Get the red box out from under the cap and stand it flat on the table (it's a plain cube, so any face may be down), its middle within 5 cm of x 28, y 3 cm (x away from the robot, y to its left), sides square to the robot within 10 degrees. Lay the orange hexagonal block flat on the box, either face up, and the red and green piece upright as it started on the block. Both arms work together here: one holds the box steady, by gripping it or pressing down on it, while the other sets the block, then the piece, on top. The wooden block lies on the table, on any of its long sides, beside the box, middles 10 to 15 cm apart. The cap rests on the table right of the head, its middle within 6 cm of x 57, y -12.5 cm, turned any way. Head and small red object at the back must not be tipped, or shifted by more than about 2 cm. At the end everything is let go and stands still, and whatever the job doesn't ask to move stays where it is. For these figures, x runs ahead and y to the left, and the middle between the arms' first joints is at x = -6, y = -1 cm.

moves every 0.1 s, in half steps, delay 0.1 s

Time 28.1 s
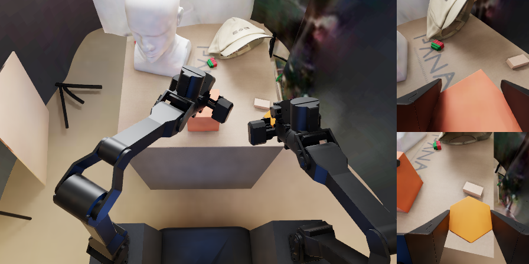C565 R553670339486568572598500519045 L508671360544562566583500445072

L478508479
L477506478
L476510476497502503500
L475508479
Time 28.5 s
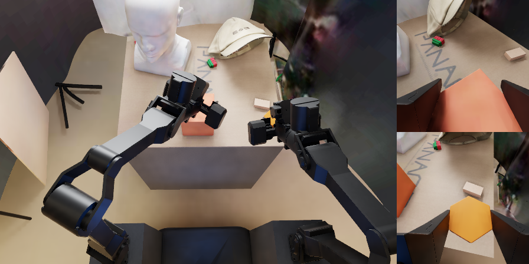C565 R553670339486568572598500519045 L504671356545562565582500443073

L474510477
L476508476
L477510478
L487486487
